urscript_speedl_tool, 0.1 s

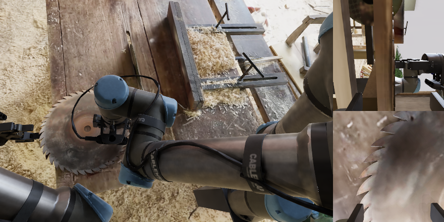R -76 711 215, -4 100 0, -100 -4 1, 87. L -339 720 198, 99 0 14, 0 -100 0, 88. Camera 724, 13 91 38, 99 -14 0

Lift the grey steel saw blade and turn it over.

speedl(in_tool([0.005, -0.048, 0.005, 0.00, 0.00, 0.00]), a=5) # right
rq_move(0) # right
speedl(in_tool([0.004, 0.002, 0.013, 0.00, 0.00, 0.00]), a=5) # left
rq_move(0) # left
